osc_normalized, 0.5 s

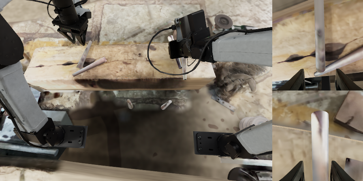R 387 -139 27, 55 15 -82, 26 -97 0, 33. L 367 259 89, -24 8 -97, -21 -98 -3, 38. Camera 47 2 533, 27 3 -96, 4 -100 -2

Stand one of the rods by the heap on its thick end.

[-0.004, 0.000, 0.001, 0.000, 0.000, 0.000, 0.34, -0.001, 0.001, -0.001, -0.005, 0.001, 0.000, 0.24]
